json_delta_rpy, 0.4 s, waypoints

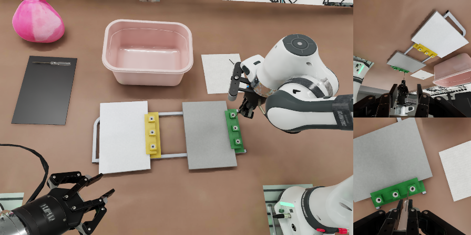R 333 -335 127, -1 -1 -100, 95 -30 0, 10. L 65 97 318, 46 -58 -67, 78 62 0, 38. Camera 10 -9 859, 37 -11 -92, -4 -99 10

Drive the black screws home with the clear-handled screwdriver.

{"right": {"position": {"x": -1.1, "y": -0.8, "z": 21.2}, "rotation": {"roll": 0.0, "pitch": 0.0, "yaw": 0.1}, "grip": 0.00}, "left": {"position": {"x": 0.0, "y": 0.1, "z": -0.1}}}
